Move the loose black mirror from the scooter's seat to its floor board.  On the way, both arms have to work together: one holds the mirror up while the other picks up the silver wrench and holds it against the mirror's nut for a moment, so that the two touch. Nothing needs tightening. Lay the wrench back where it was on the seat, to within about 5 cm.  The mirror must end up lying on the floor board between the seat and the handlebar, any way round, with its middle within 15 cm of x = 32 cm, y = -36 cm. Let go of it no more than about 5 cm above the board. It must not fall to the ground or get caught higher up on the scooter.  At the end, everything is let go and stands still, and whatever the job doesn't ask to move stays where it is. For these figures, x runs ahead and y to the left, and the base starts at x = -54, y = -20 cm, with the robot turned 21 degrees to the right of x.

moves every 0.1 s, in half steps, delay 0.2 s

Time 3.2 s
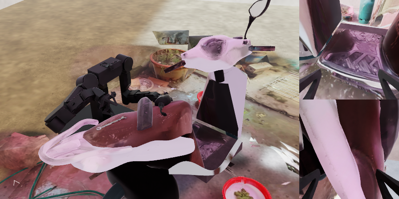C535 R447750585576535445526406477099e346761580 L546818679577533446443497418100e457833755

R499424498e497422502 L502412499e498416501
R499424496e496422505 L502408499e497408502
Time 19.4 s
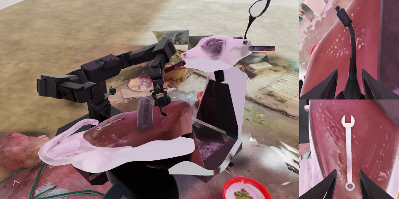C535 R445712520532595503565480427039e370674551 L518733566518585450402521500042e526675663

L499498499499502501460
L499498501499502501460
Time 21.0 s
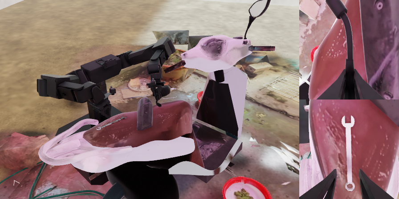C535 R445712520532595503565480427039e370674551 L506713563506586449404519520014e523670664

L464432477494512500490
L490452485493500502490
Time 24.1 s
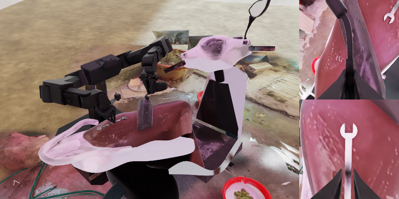C535 R450721523532594509568483429019e372678548 L500704559502585447406519528014e519667661

R523392494494518494490
R534404497497532492490
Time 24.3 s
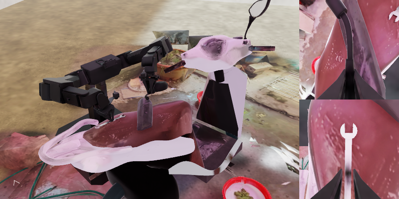C535 R450715523532594510568484429019e374674550 L500704559502585447406519528014e519667661

R533432506503534489490
R536448509501536490490
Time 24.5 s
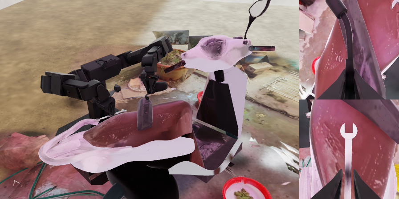C535 R453706523536593506559482422019e375669553 L500704559502585447406519528014e519667661

R540456522501532493490e487492507
R544460529501528493490e493494504
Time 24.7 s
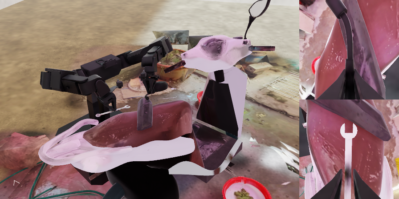C535 R457700522540592499541481411019e374666556 L500704559502585447406519528014e519667661

R560464538503512489490
R560484533497504497490
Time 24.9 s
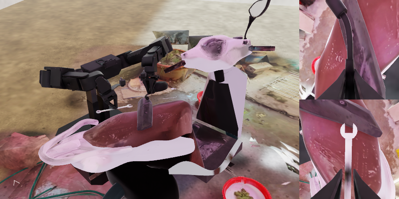C535 R461696524543590496532481407019e374665556 L500704559502585447406519528014e519667661

R553488529
R536490523e524502495
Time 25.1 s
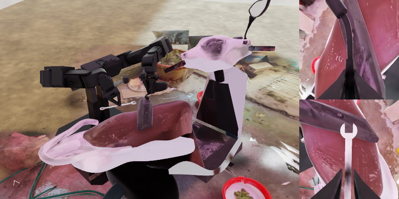C535 R466696526543590495530480406019e377664557 L500704559502585447406519528014e519667661

R517490511e508510491
R513496507
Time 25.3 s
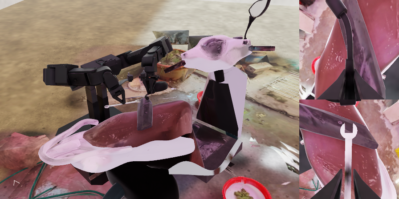C535 R468695527542590493530479407019e378664557 L500704559502585447406519528014e519667661

R507498501
R507496501
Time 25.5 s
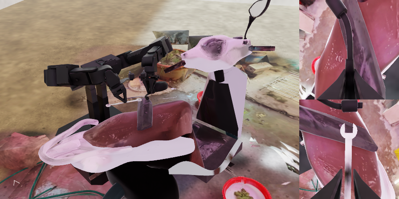C535 R469695528543590494531479407019e379664557 L500704559502585447406519528014e519667661

R506496503
R506496503
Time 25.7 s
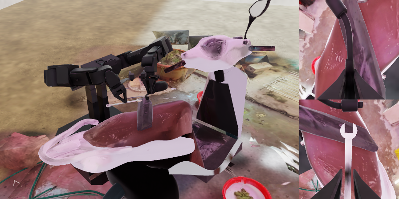C535 R469695528543590494531479407019e379664557 L500704559502585447406519528014e519667661

R504496501
hold
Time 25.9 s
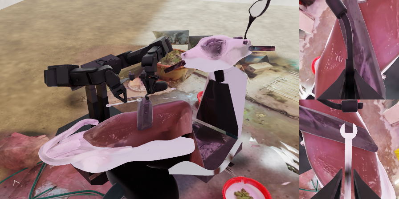C535 R469695528543590494531479407019e379664556 L500704559502585447406519528014e519667661

hold
hold
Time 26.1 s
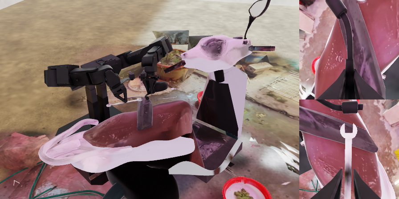C535 R469695528543590495531479407019e379664556 L500704559502585447406519528014e519667661

hold
R507494501
R514488505
R519486507
R521484507
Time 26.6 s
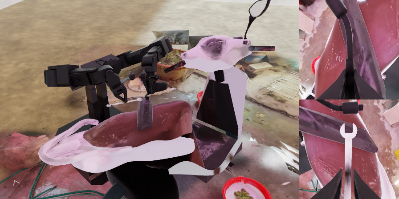C535 R470694528543590494531479407019e379664556 L500704559502585447406519528014e519667661

R516488504
R513490501
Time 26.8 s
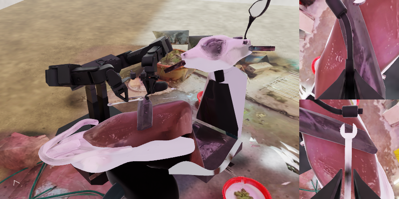C535 R472693529543590494532479408019e381664557 L500704559502585447406519528014e519667661

R517494503
R520494505
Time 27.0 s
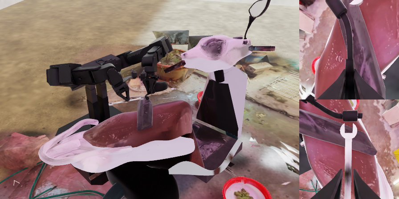C535 R472693529543590494531479407019e382663557 L500704559502585447406519528014e519667661

R520494505
R513494504
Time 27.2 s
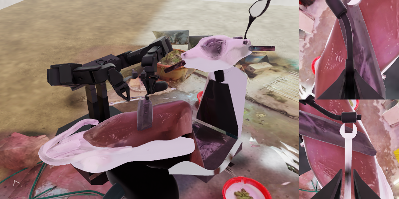C535 R474693530542590494531479407019e383663557 L500704559502585447406519528014e519667661

R509494503
R509494503
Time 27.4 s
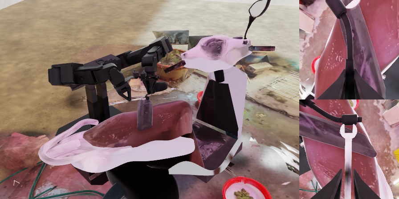C535 R474693530542590493531479407019e384663557 L500704559502585447406519527014e519667661

R509494503
R509494503
R506494503
R506494503
